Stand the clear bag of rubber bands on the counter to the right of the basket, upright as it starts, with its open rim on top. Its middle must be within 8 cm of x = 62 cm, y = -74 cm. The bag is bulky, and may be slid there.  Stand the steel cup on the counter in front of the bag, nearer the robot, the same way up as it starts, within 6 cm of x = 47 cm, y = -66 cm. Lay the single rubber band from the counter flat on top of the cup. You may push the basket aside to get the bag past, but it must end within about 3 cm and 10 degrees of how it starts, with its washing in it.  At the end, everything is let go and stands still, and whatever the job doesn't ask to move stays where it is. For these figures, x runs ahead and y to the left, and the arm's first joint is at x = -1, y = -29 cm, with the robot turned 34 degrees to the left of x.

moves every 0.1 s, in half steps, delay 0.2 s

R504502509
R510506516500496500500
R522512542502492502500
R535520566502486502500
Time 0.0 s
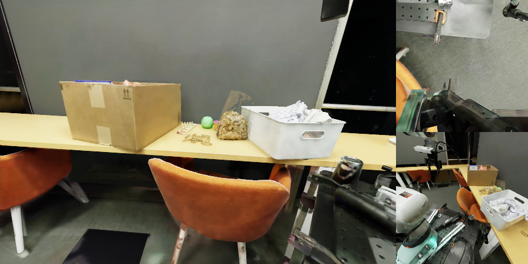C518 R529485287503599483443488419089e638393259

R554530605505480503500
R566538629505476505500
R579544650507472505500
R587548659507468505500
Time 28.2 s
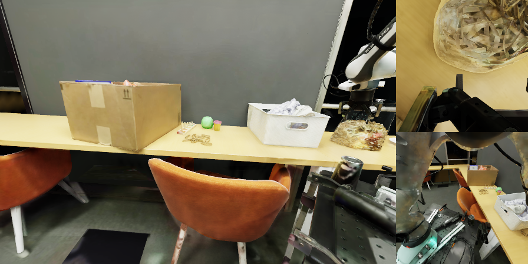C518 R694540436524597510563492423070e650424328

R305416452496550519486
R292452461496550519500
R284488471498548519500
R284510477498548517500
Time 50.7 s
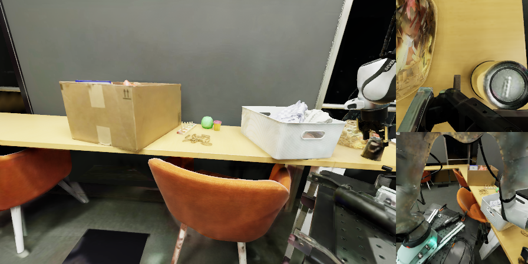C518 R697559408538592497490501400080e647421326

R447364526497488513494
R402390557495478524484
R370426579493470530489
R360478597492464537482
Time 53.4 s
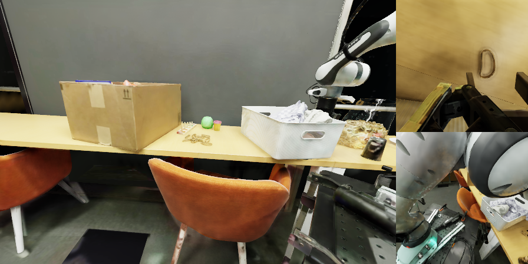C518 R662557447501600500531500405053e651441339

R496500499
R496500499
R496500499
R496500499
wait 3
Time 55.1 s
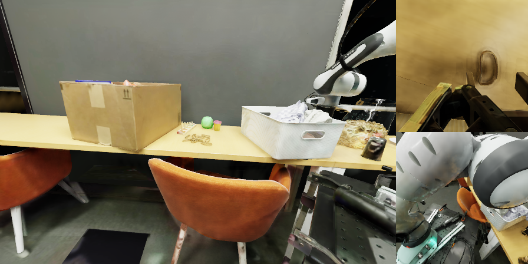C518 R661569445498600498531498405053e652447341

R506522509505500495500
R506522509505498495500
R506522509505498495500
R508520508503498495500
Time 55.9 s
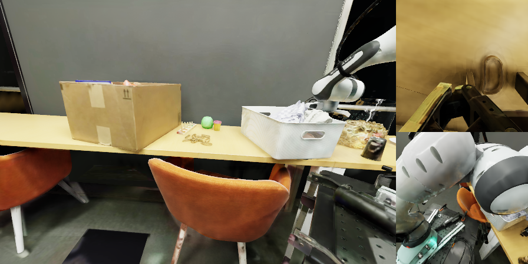C518 R660574445497600498531499405053e653451342

R508504506503498495500
R508504506503500495500
R508502506503500495500
R507502505503500495500
R507502505503500495500
R507502505503500495500
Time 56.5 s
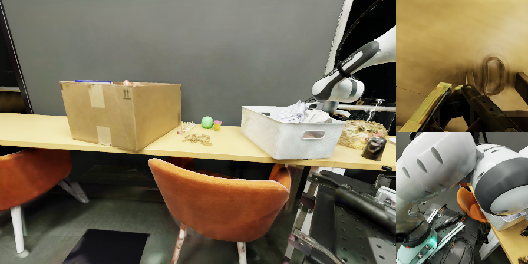C518 R661574445497600498531499405053e653451342

R507502505503500495500
R507502505503500495500
R507502505503500495500
R507502505503500493500
R507502503503500493500
R504502501
R504502499
R503502497
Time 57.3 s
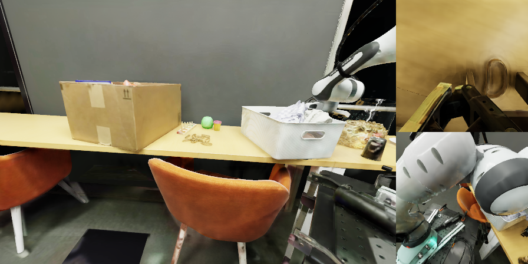C518 R661575446498600500531500405053e653451342

R503502497
R503502497
R503502497
R503502497
R503502497
R503502495
R501502496
R501502496
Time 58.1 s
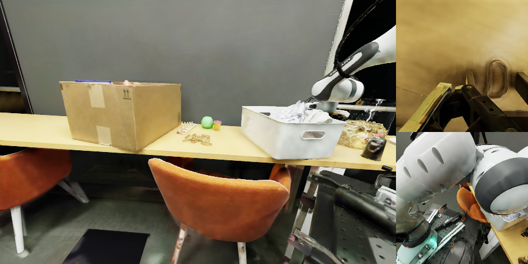C518 R661575446499600500531500405053e652451342

R501502496
R501502496
R501502496
R501502496500500500460
R501502496500500500460
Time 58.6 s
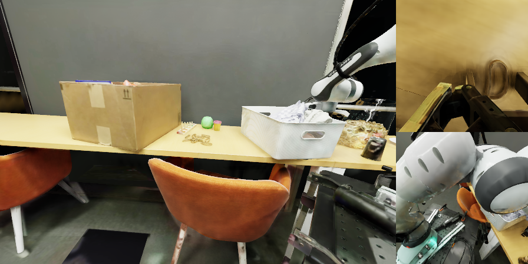C518 R661575447500600500531500405053e652451342

R501502494500500500460
R498506492498500500460
R498508492498500500471
R496508493498500502477
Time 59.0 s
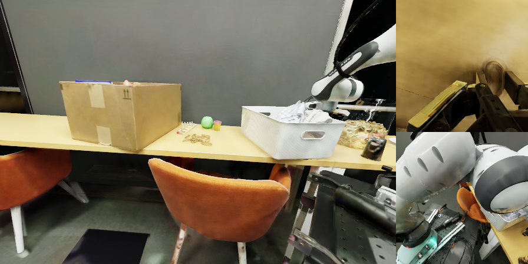C518 R662574447501600500531500405026e652451342

R496508493498500502478
R496508493498500502478
R496508493
R496508493
R496508493
R496508493
R496498493
R496486493
R498454490
R498422490
R514378470
R527342449
R548330411
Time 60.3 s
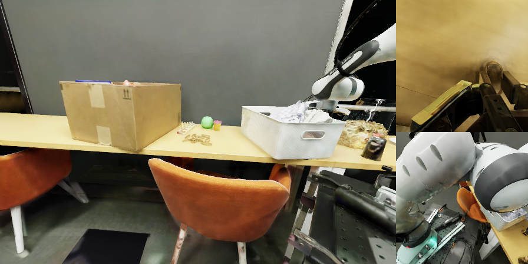C518 R662570448501600502531501405022e652447340

R561330382495500503490
R573348358495498505490
R577366343495496507490
R583406340495496507490
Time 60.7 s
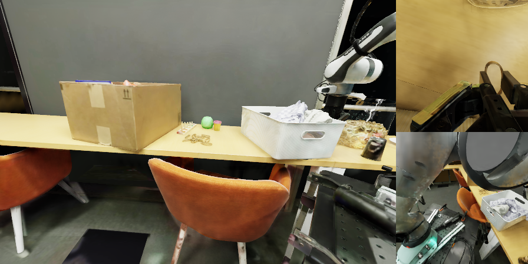C518 R674549439503600502529501404022e655431332

R587438341495496507490
R575470362497494507490
R565488387501494506490
R542494421503494505490
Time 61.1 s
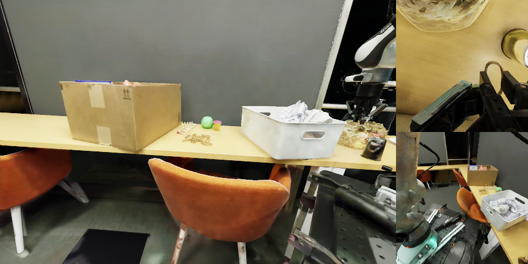C518 R688539421503600499529498404022e658418320

R523490448503496505490
R504484472503496505490
R493478489503496503490
R491474496505496503490
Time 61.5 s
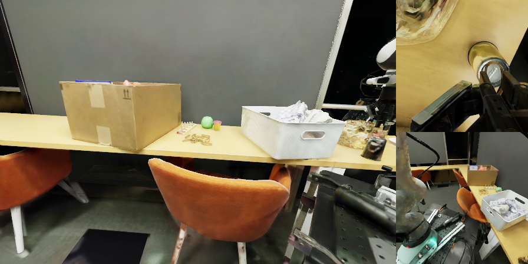C518 R697542408502600498529498404022e661414314

R490474500505496503490
R490474500503496503490
R492476500503496503490
R492476500503496503490
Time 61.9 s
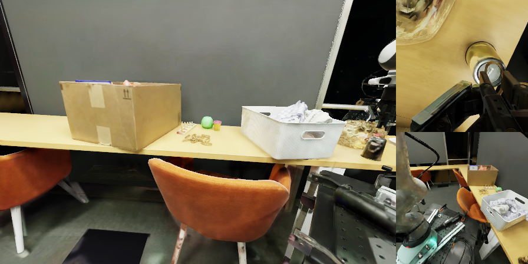C518 R697542407502600499529498404022e661414314

R492476500503496503490
R492476500503496503490
R492476500503496503490
R492478500
R493484497
R495492495
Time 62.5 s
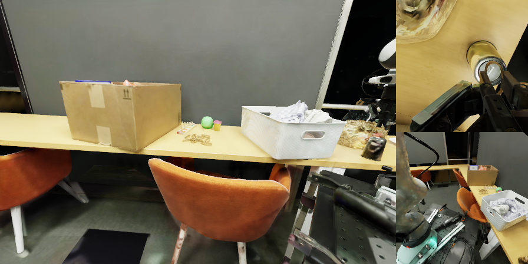C518 R697540408501600500530499405022e661413313

R495498495
R497502497
R498504498
R498504500
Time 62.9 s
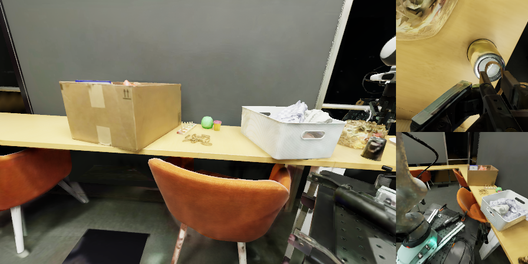C518 R697538407501600500531500405022e660412312

hold
hold
hold
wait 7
R503502503
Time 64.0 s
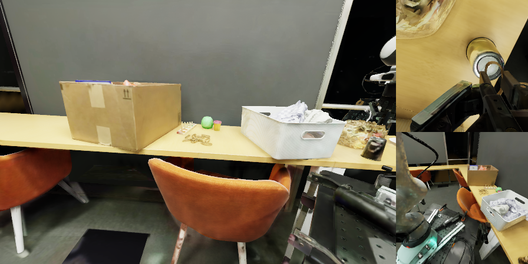C518 R696538407500600500531500405022e660412312

R503502503
R502520502
R502536502
R502540502
R503544505
R506540507
R508534508
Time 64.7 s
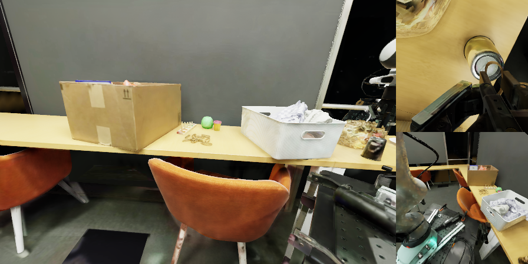C518 R696542406499600498531499405022e661413313

R508530508
R508526508
R508520508
R510520508
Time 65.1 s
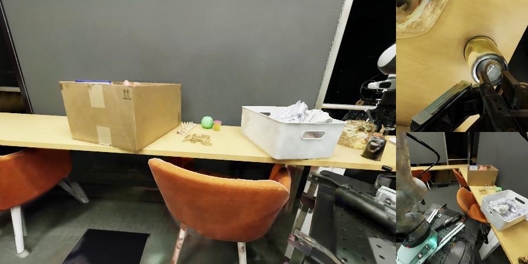C518 R695547406498600498530499405022e662415315

R510520508
R510518508
R510514508
R512510508
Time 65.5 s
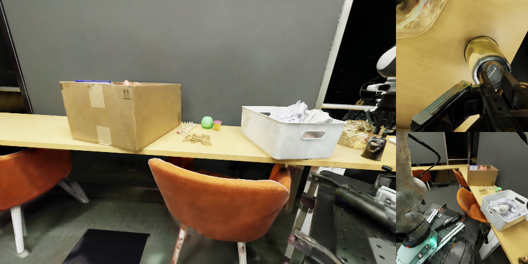C518 R695549406498600498530499405022e662416316

R512508508
R512506508503498495490
R512504508503498495490
R512504508503498495490
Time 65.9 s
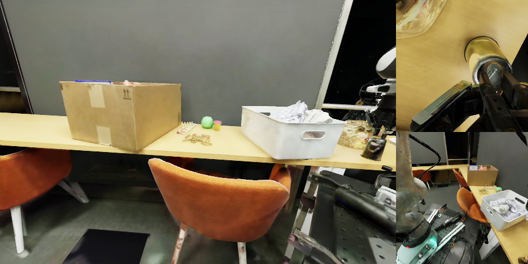C518 R695550406498600498530499405022e663416316

R512504508503498495490
R512504508503498495490
R510504508503498495490
R510506506
R509506504
R509504502
R509502502
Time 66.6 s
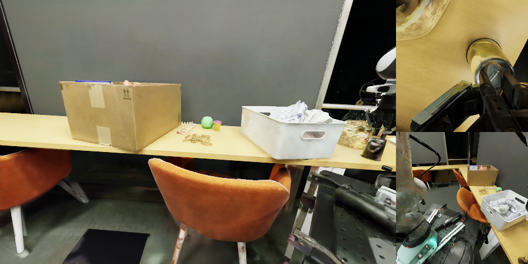C518 R696550407498600500530500405022e663416316

R509502502
R508502500
R508502500
R506502501
R506502501
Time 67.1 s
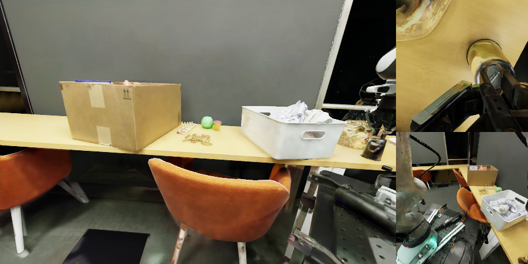C518 R696550407499600500531500405022e663417316

R504502501
R504502501
hold
hold
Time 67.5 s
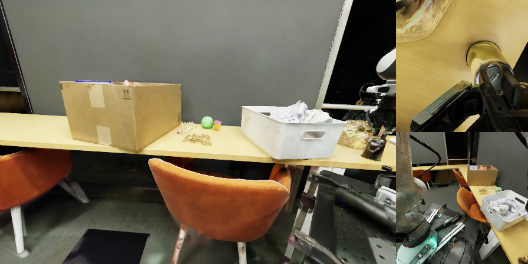C518 R696550407499600500531500405022e663417316

R500500500500500498523
R500500500500500498523
R498500500500500500523
R498500500500502500515
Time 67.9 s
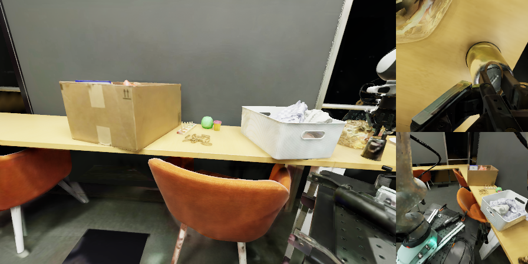C518 R697551407500600500531500405026e663417316

R498500500500502500505
hold
hold
hold
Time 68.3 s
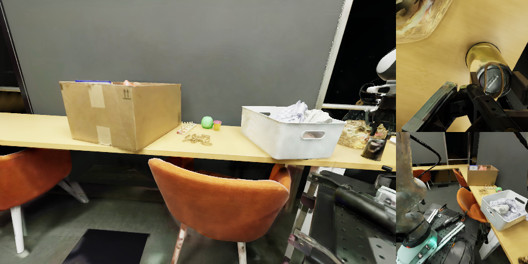C518 R697551407500600500532500405045e663417316

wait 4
R498490500
R498478500
R498446500
R497418497
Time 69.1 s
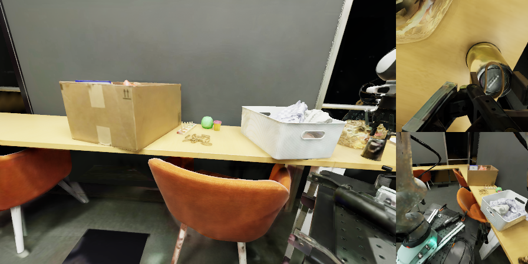C518 R697550407500600500531500405045e663417316

R494392491
R491376486
R488392484
R484414483
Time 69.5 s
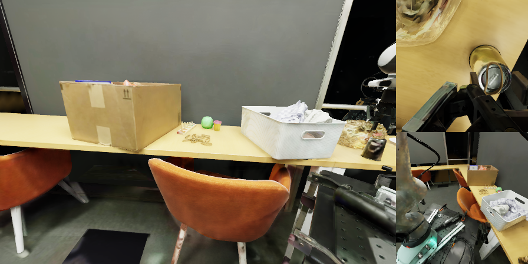C518 R698542409501600501531500405045e661414314

R483448481
R482474484497498505500
R484488483497498505500
R484494483497498505500
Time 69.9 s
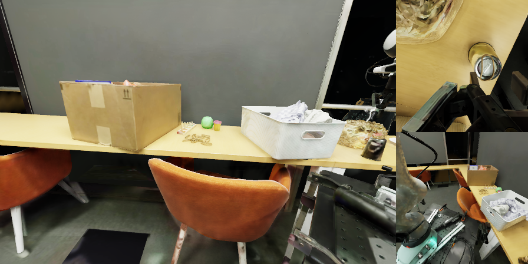C518 R699530409502600501530501405045e658410310

R484494483497498505500
R484494483497498505500
R484492483497498505500
R484494483497498505500
R486492485
R489492486
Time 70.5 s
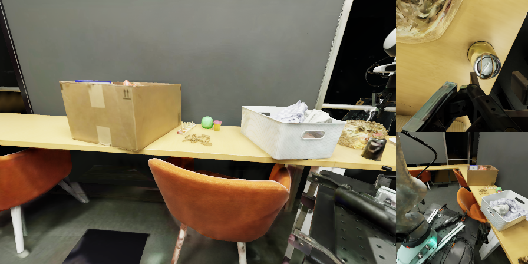C518 R698530409502600501530500405045e658410310

R489492486
R489492486
R489492486
R489492486
R491492488
R496492491
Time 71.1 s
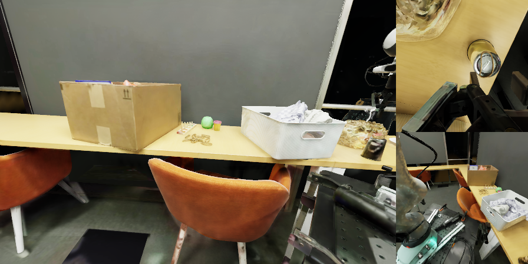C518 R697530408501600500530500405045e658409309

R500492492
R501496496
hold
hold
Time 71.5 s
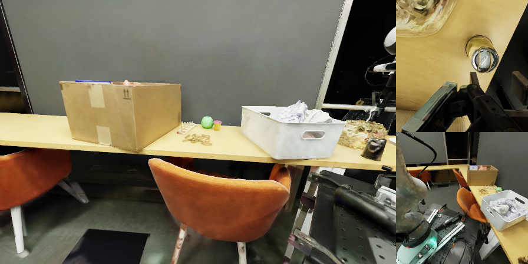C518 R697529407500600500530500405045e658409308

hold
hold
hold
hold
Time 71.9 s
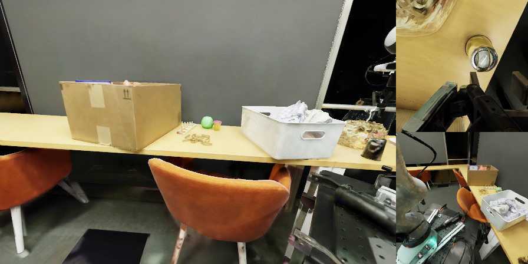C518 R696529407500600500531500405045e658408308

hold
hold
hold
hold
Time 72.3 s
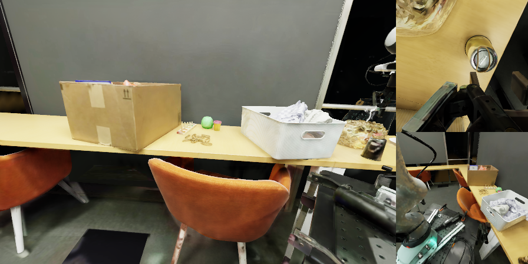C518 R697529407500600500531500405045e658408308

hold
hold
hold
hold
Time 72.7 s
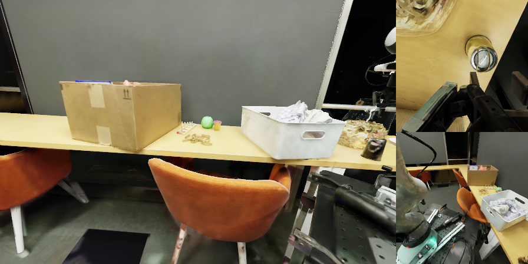C518 R696529407500600500531500405045e658408308

done
